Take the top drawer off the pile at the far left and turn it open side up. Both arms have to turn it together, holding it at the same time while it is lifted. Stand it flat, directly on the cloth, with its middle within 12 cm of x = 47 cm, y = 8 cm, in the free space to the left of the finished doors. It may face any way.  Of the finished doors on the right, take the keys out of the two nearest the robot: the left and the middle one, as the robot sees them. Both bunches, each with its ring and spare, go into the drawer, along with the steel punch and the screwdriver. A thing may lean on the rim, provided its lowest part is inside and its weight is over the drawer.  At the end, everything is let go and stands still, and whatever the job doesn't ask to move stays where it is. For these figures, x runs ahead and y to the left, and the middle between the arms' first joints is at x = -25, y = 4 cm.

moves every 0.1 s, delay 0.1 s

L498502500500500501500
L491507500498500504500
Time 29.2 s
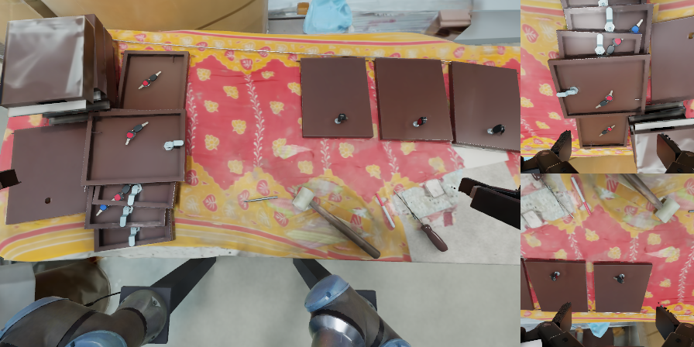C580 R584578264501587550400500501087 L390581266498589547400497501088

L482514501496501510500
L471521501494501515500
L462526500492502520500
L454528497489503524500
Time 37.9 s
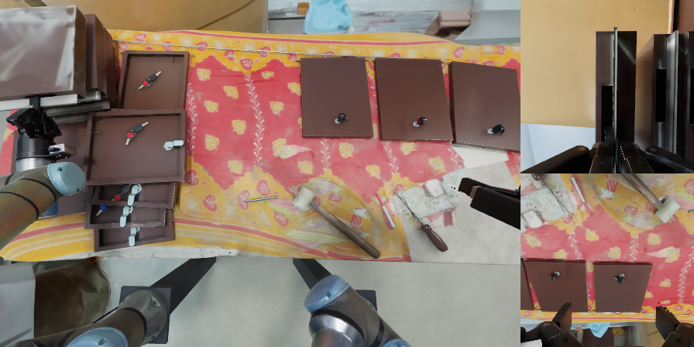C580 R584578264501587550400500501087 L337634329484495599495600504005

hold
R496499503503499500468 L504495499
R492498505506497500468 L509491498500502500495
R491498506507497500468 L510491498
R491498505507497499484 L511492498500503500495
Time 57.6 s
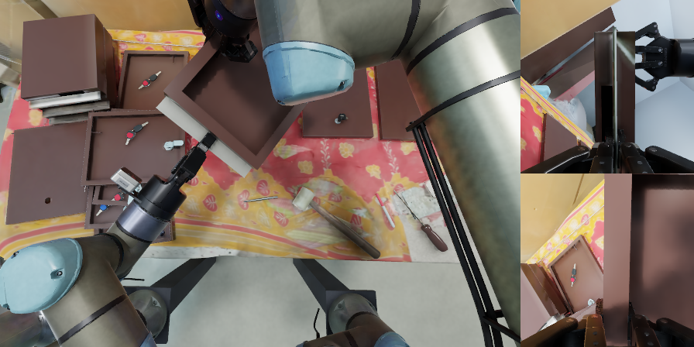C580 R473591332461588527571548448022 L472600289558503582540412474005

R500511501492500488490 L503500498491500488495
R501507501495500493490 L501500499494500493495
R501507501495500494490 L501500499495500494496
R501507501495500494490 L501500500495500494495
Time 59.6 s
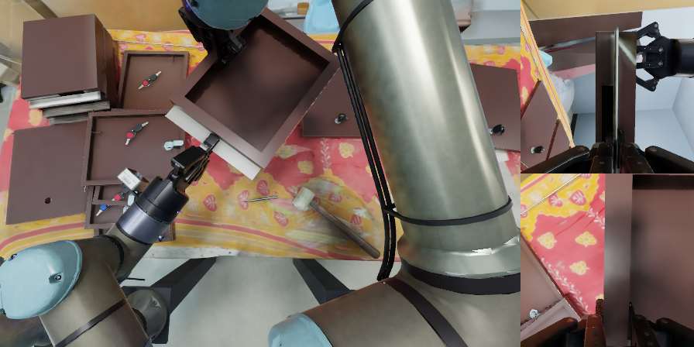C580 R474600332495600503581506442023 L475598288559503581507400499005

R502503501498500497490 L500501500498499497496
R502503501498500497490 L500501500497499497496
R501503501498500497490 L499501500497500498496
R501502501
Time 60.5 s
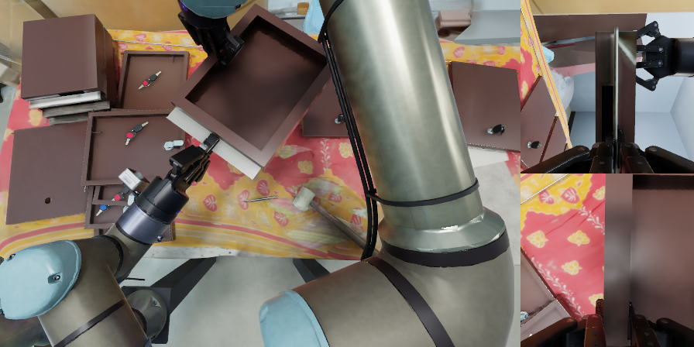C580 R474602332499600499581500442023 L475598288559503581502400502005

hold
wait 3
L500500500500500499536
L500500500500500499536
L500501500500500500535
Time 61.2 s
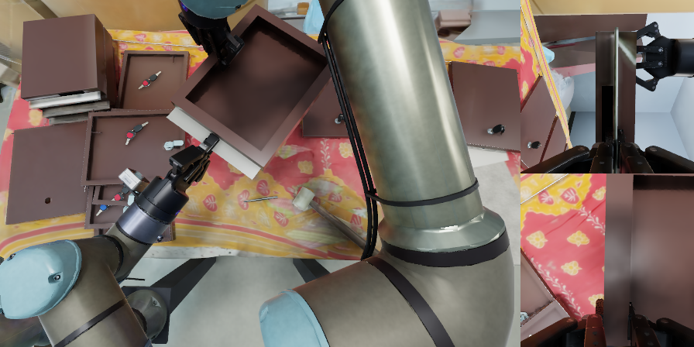C580 R474602332500600500581500442023 L475598288559503581502400503011

L500501500500500500523
L500500500500500500511
hold
hold
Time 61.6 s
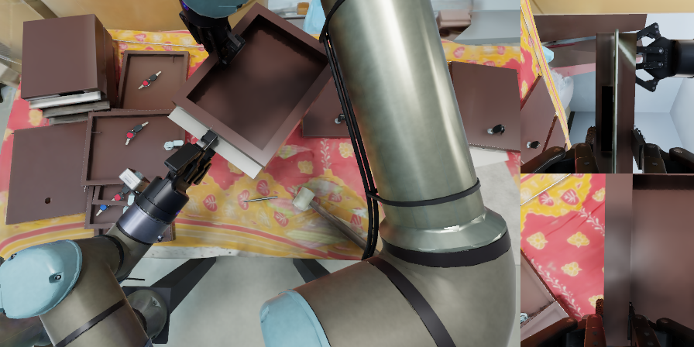C580 R474602332500600500581500442023 L475598288559503581502400503040

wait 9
L496500501
L483500502
L464500502
L446500500
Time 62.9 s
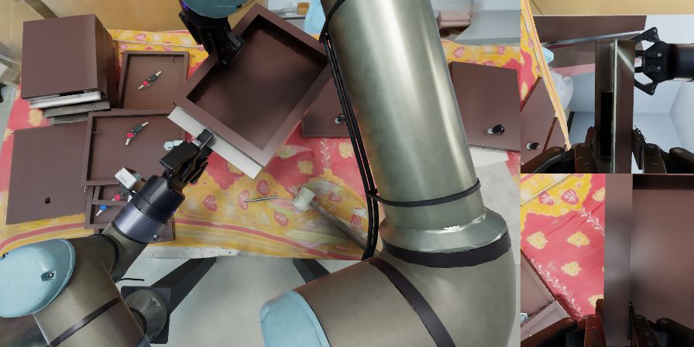C580 R474602332499600500581500442023 L471598289559503581501400503040

L435500495
L430500488
L429502481
L433502474
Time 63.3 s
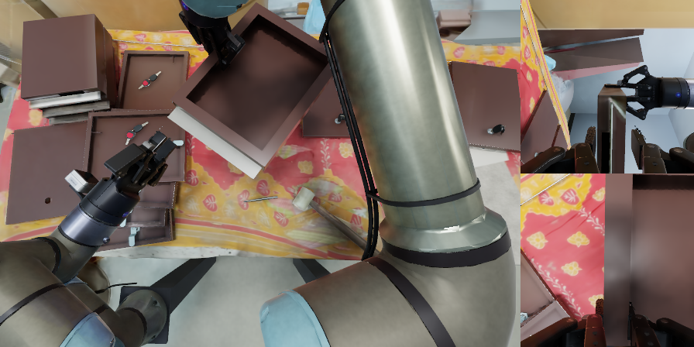C580 R474602332499600500581500442023 L447597286559503581501400502040

L442503470
L453502469
L466503474
L479502483
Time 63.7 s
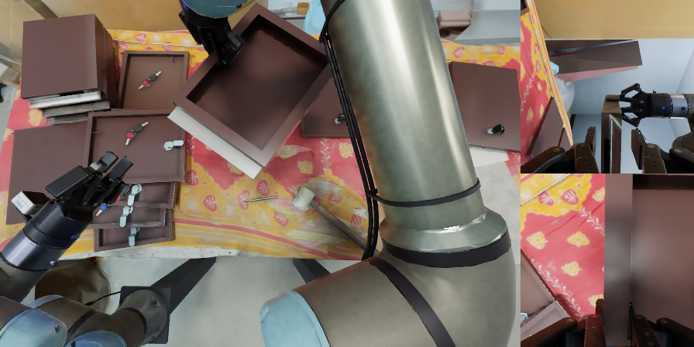C580 R474602332499600500581500442023 L427598276559503581501400502040

L491502492
L498502498
L500502499
hold
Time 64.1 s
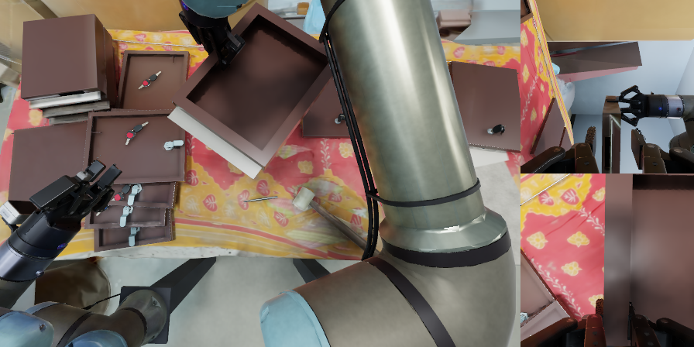C580 R474602332499600500581500442023 L423598273559503581501400503040

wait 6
R496509504500498499490
R487533513500492499490
R475567525500483500490
R466598531500475500490
R461617530500470500490
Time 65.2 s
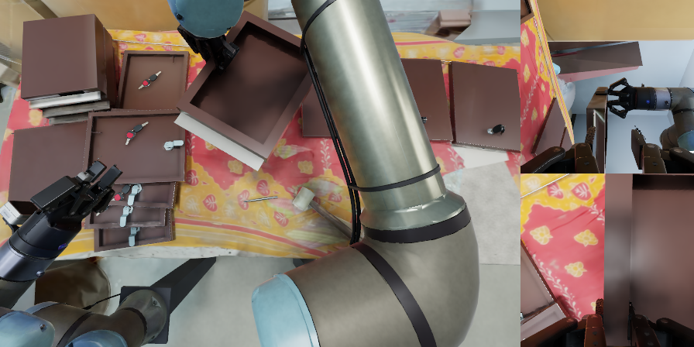C580 R468616338500600500589500453023 L423598272559503581501400503040

R462623524500469499490
R467617516499471500490
R474598508499476500490
R484566503500485500490
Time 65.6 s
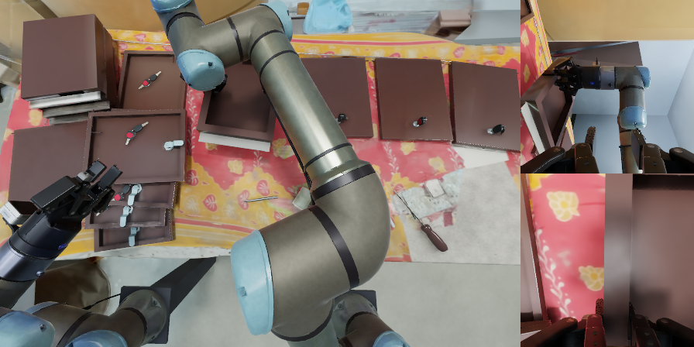C580 R456654345500600500599500486023 L423598272559503581501400503040

R493532500500493500490
R499510500
R500503500
R501503501
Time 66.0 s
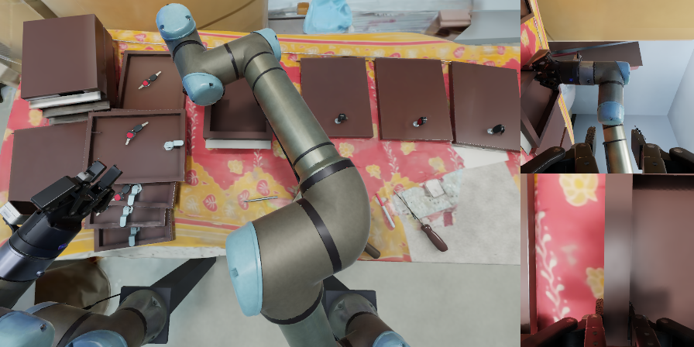C580 R452669346500600500600500499023 L423598272559503581501400503040

R501503501
R501503501
R500502501
hold
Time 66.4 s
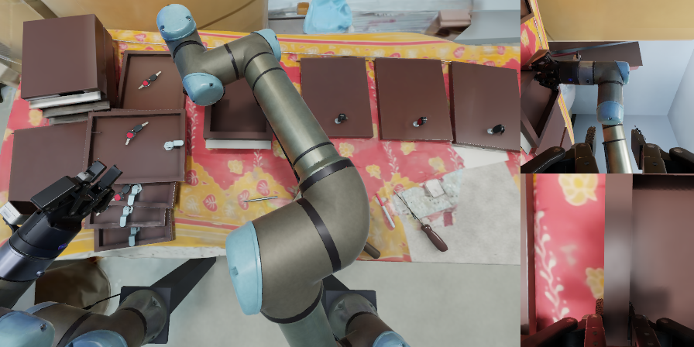C580 R452670346500600499600500499023 L423598272559503581501400503040

hold
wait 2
R500506500
R500512500
R500513500
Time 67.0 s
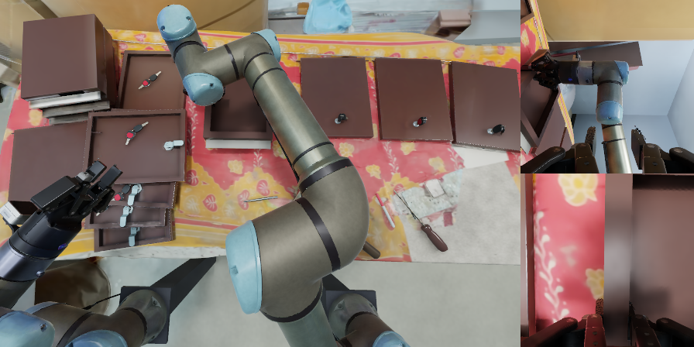C580 R452671346500600500600500499023 L423598272559503581501400503040

R501512500
R500510500
R500509499
R500507499
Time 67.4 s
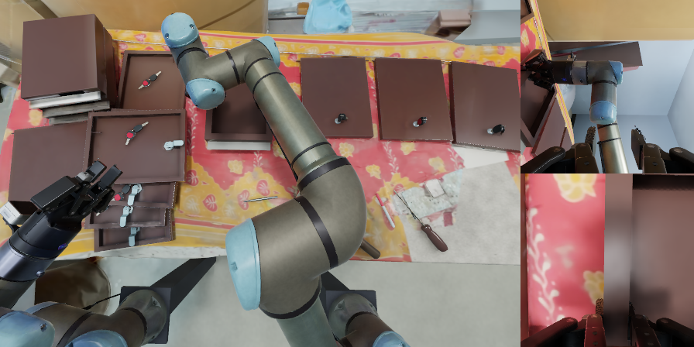C580 R452675346500600500600500499023 L423598272559503581501400503040

R500506499
R500506500
R500505500500500500533
R500503500500500500533
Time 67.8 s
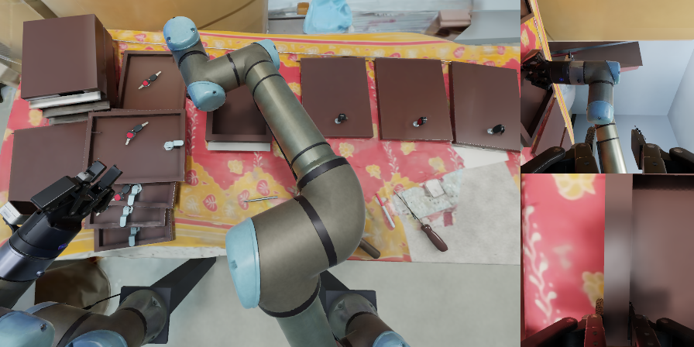C580 R452677346500600500600500499023 L423598272559503581501400503040

R500501500500500500533
R500501499500500499525
R500501499500500500512
hold
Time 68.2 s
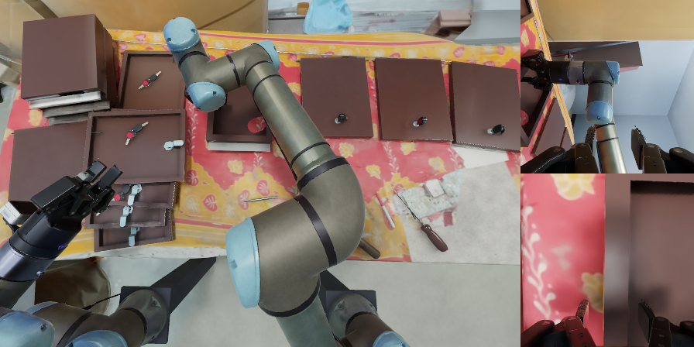C580 R452677346500600500600500499056 L423598272559503581501400503040

hold
R500498501
R500498501
hold
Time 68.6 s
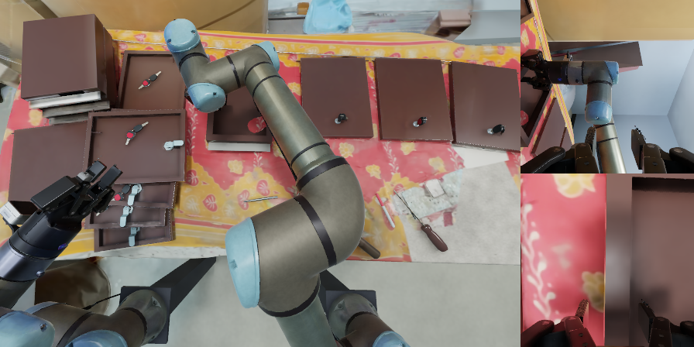C580 R452678346500600500600500499056 L423598272559503581501400503040

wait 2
R501494500
R500488500
R500486500
R499485500
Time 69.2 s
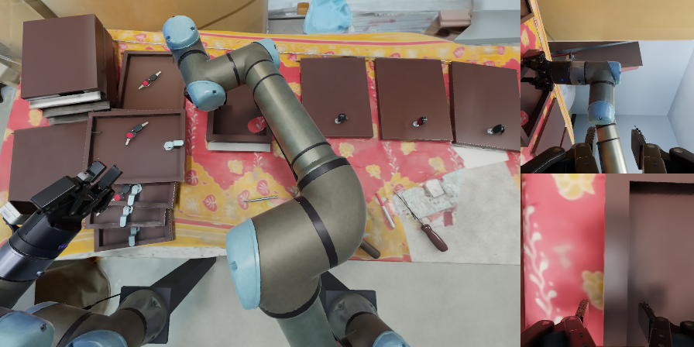C580 R452676346500600500600500499056 L423598272559503581501400503040

R500484500
R499482500
R499483500
R499486500
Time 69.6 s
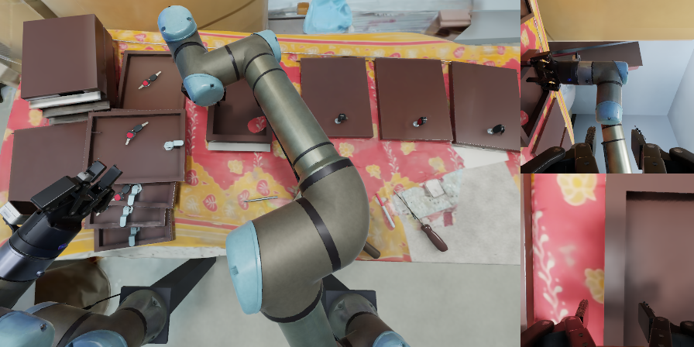C580 R452670346500600500600500499056 L423598272559503581501400503040

R500485500
R500484500
R499487500
R499494500
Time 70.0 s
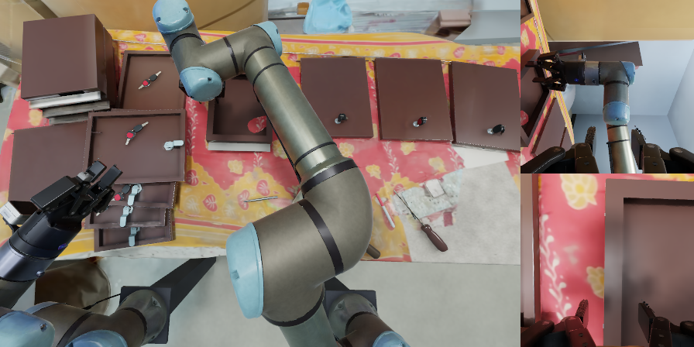C580 R452665346500600500600500499056 L423598272559503581501400503040

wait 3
R506498503500502500500
R523496509500505500500
R550494518500511500500
R579491525500517500500
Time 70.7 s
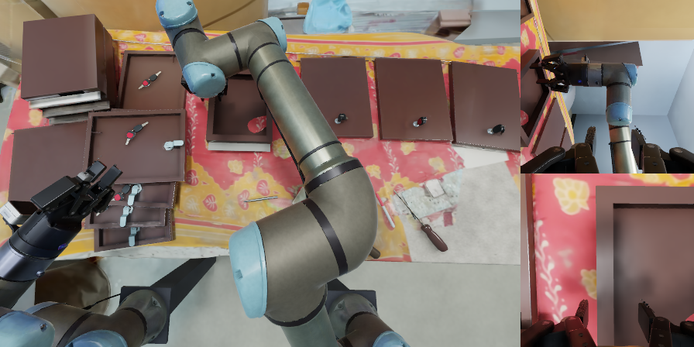C580 R457663348500600500600500495056 L423598272559503581501400503040

R606489528500523500500
R629487525500528500500
R649486517500532500500
R664485504500536500500
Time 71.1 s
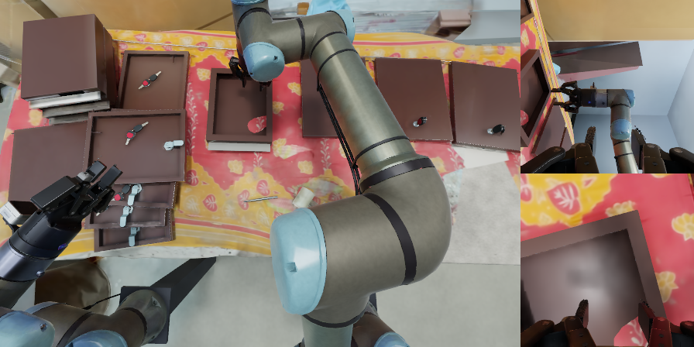C580 R497660357500600499594500466056 L423598272559503581501400503040

R608491498500524500500
R612492486500526500500
R631493470500531500500
R616493472500527500500
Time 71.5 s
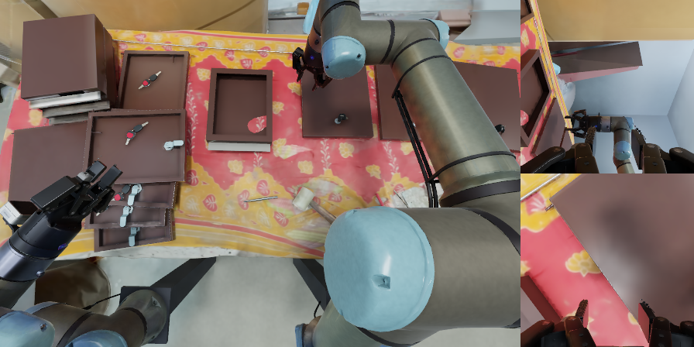C580 R544656355500600499575500434056 L423598272559503581501400503040

R610494459500528499500
R620497440500533499500
R606497446500530500500
R593499436501529500500
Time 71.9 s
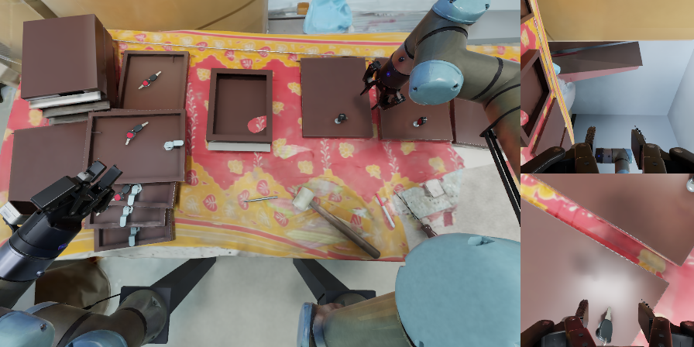C580 R590654338500600499543499410056 L423598272559503581501400503040

R596502417500534500500
R583502425500530500500
R567503423500529500500
R563508409500532500500
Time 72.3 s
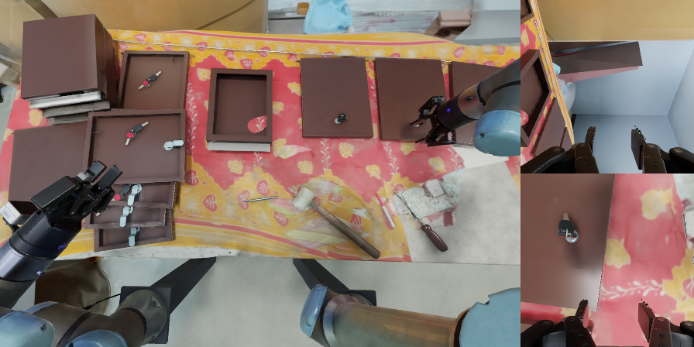C580 R619654313500600500509500400056 L423598272559503581501400503040

R575511373500543500500
R553514379500541500500
R534516387500539500500
R519517400500535500500
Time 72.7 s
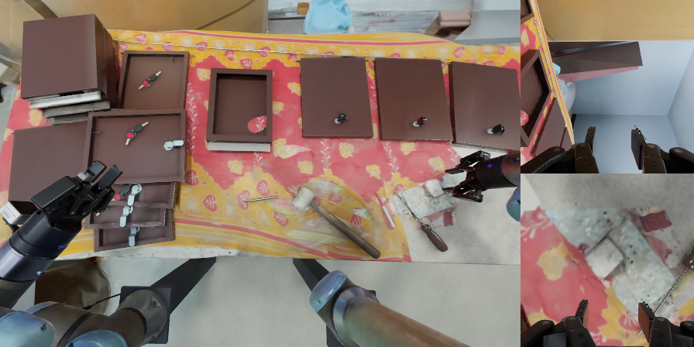C580 R643658271500600500459500409056 L423598272559503581501400503040

R507516413500531500500
R500515428500526500500
R496514443500522500500
R495511460500516500500
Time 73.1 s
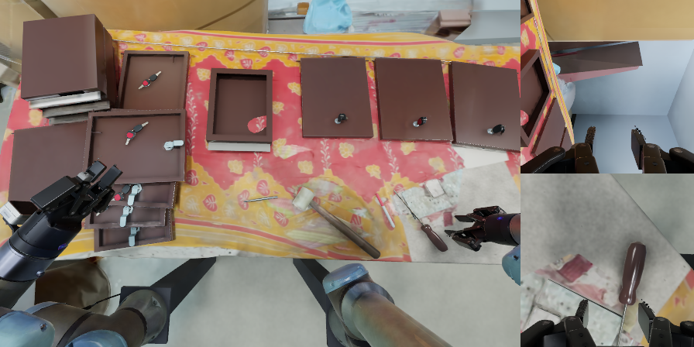C580 R645664240500600500428499431056 L423598272559503581501400503040

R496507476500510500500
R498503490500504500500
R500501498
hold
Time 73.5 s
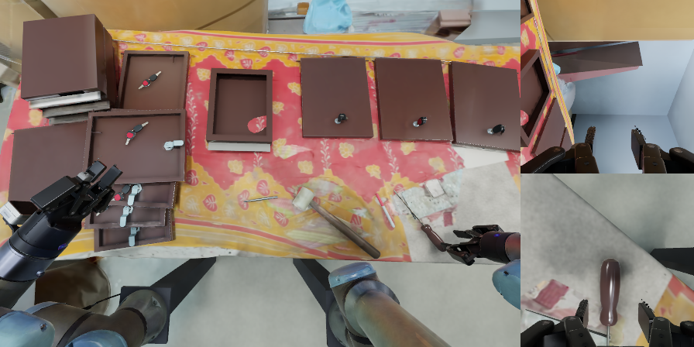C580 R644666231500600500420500440056 L423598272559503581501400503040

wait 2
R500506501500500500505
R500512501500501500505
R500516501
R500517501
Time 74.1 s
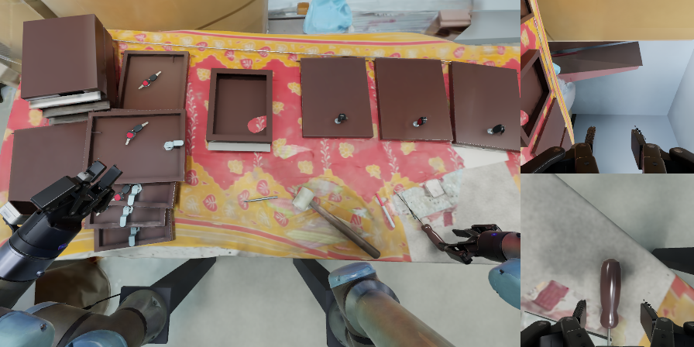C580 R644669232500600500420500440060 L423598272559503581501400503040

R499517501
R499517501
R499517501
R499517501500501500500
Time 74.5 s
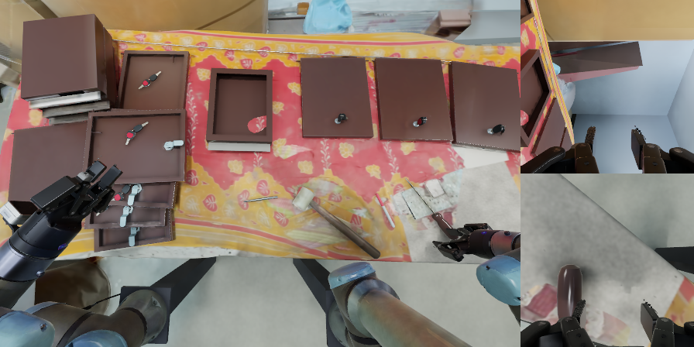C580 R645675232500600500420500441061 L423598272559503581501400503040

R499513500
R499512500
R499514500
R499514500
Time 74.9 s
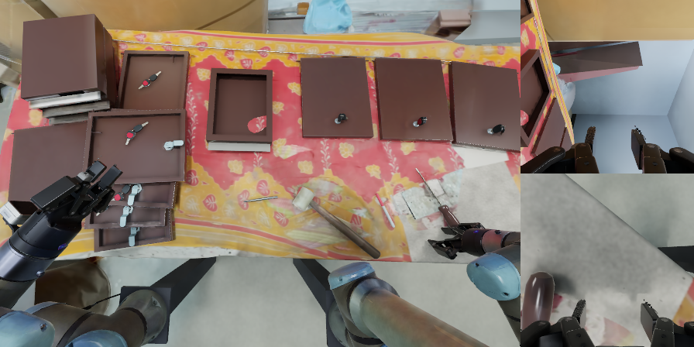C580 R645679232500600500419500441061 L423598272559503581501400503040

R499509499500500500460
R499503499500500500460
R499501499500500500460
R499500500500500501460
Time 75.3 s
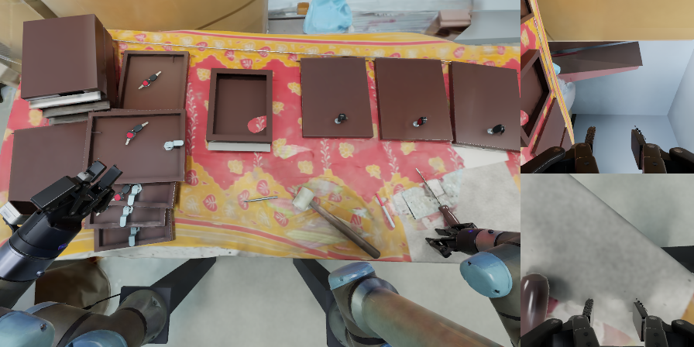C580 R644682232500600500419500441036 L423598272559503581501400503040

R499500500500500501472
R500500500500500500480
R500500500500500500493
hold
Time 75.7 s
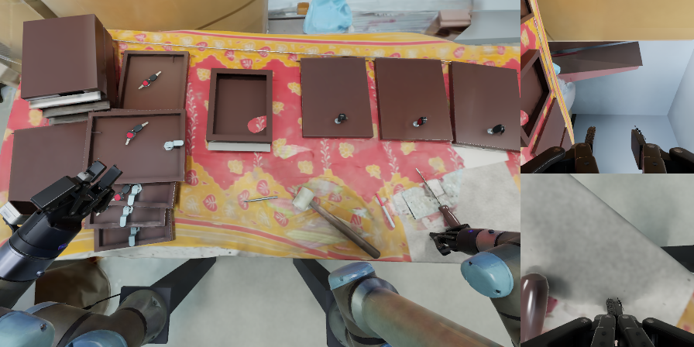C580 R644682232500600500419500441001 L423598272559503581501400503040

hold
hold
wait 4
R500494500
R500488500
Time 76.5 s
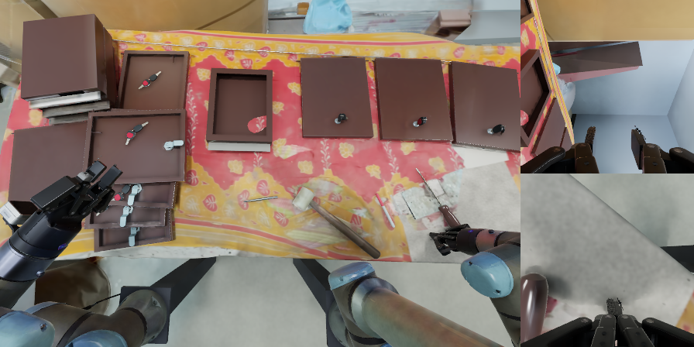C580 R644682232500600500419500441001 L423598272559503581501400503040

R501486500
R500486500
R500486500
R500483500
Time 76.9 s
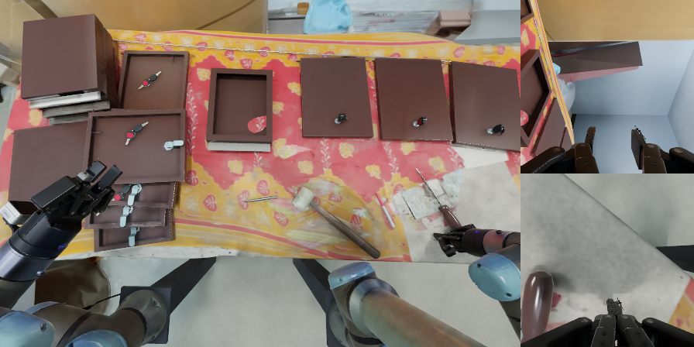C580 R644677232499600500419500441001 L423598272559503581501400503040

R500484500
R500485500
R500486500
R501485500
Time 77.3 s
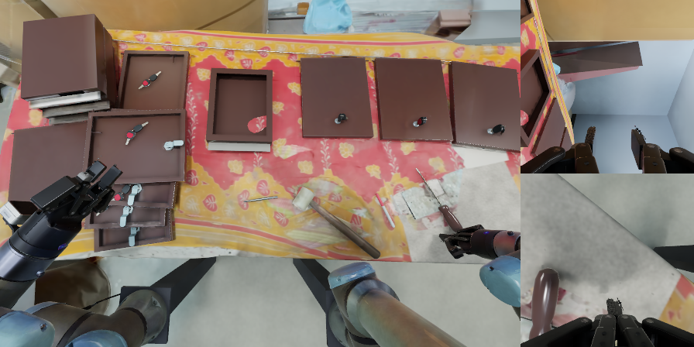C580 R644672232499600500419500441001 L423598272559503581501400503040

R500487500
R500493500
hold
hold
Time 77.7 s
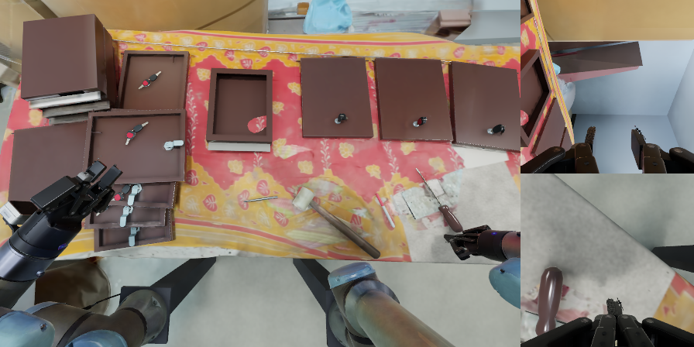C580 R644668232500600500419500441001 L423598272559503581501400503040

hold
R505502504500501500540
R509503508500502500540
R512504511500503500540
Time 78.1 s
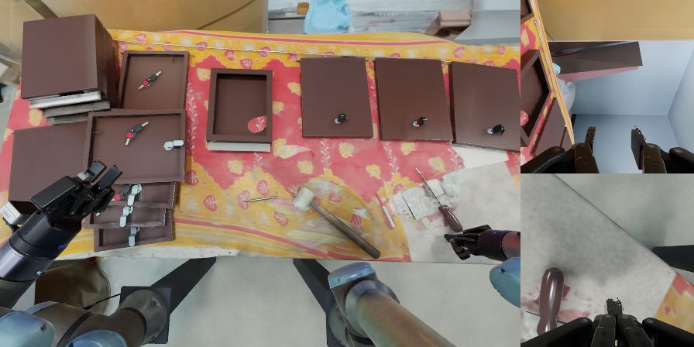C580 R645668233500600500419500442007 L423598272559503581501400503040

R508503509500502500540
R508503509500502500534
R509504510500502500521
R512504511500503500508
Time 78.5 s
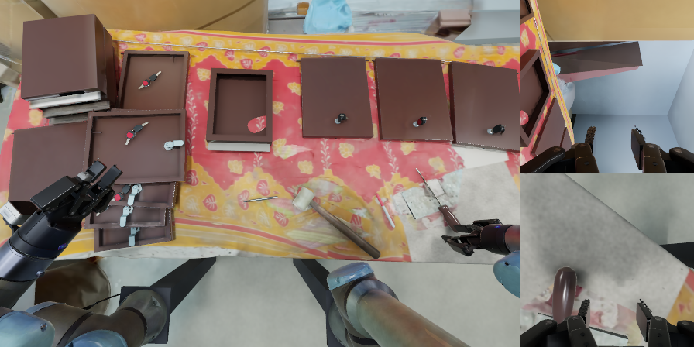C580 R648669236500600500417500444052 L423598272559503581501400503040

R511505511
R511504511500503500500
R511505511
R512504511500503500500
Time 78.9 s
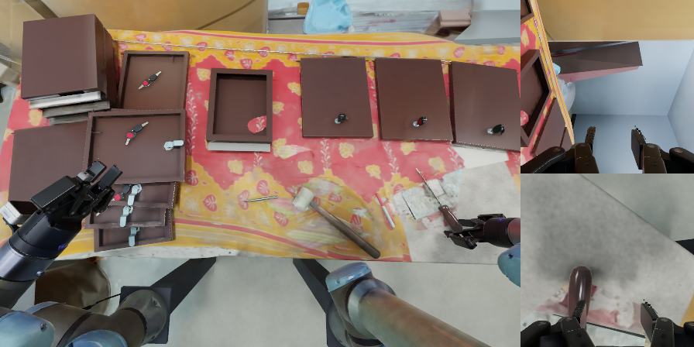C580 R653671240500600500415500447060 L423598272559503581501400503040

R511507511
R510508510500503500500
R509510509
R509510509500503500500
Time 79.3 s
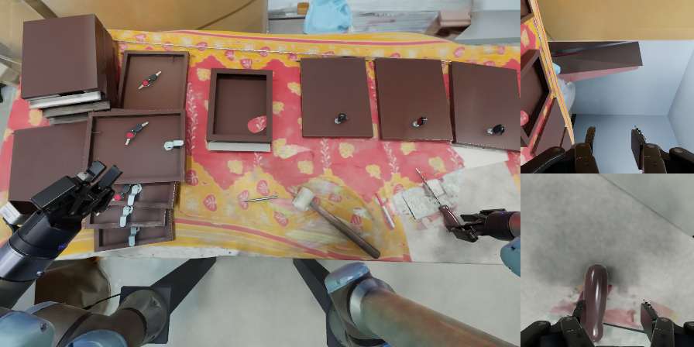C580 R657673244500600500414500450060 L423598272559503581501400503040

R509510510
R509510510500503500500
R506512506
R502515502
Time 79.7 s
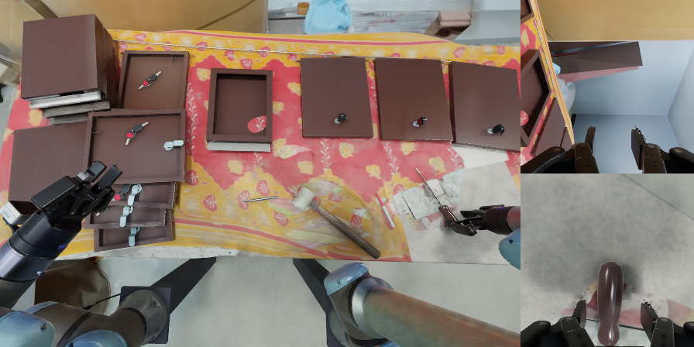C580 R660677247500600500412500452060 L423598272559503581501400503040

R499517500
R499512500
R499506500500500500460
R499501500500500500460
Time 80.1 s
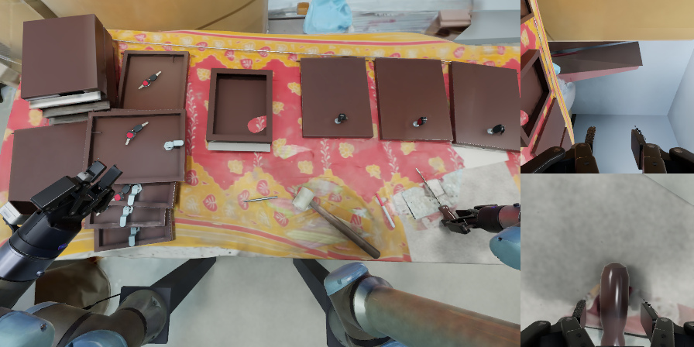C580 R661681248500600500412500453060 L423598272559503581501400503040

R499501500500500500460
R499501500500500500460
R499501500500500500470
R499501500500500500470
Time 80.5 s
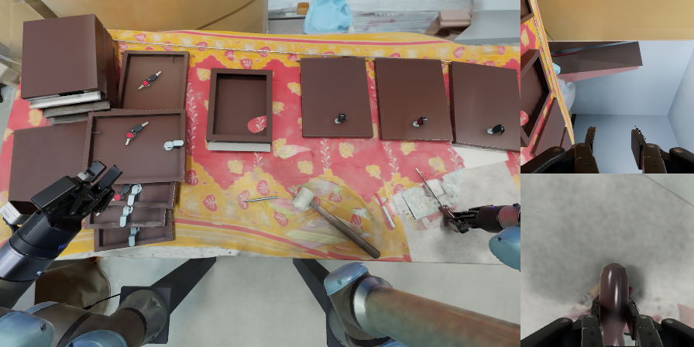C580 R661681248500600500412500453030 L423598272559503581501400503040

R499501500500500500470
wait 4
R499495500
R499489500
R500483500
R501488500
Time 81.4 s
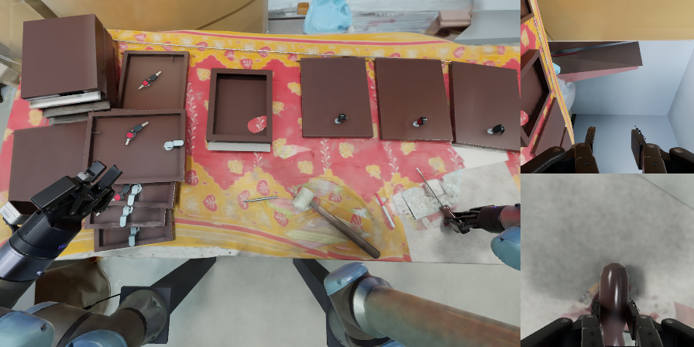C580 R660679248500600500412500453030 L423598272559503581501400503040

R501488500
R500487500
R501482500
R501482500
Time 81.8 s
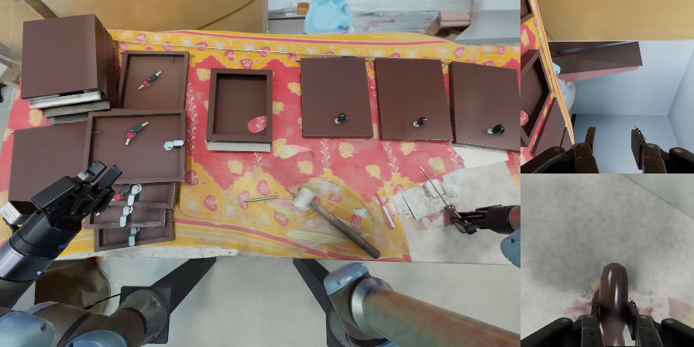C580 R660675248500600500412500453030 L423598272559503581501400503040

R501482500
R500485500
R500485500
R501484500
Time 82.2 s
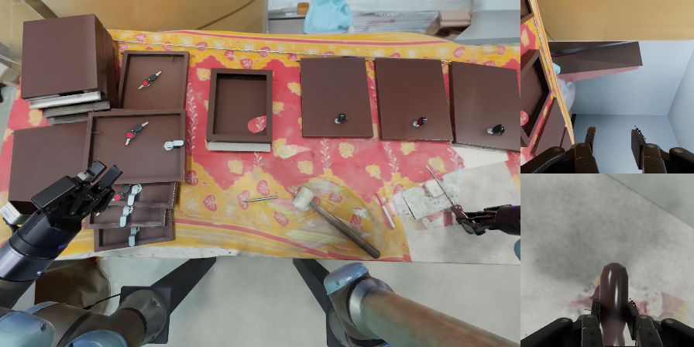C580 R660669248500600500412500453030 L423598272559503581501400503040

R501483500
R501490500
R500496500
hold
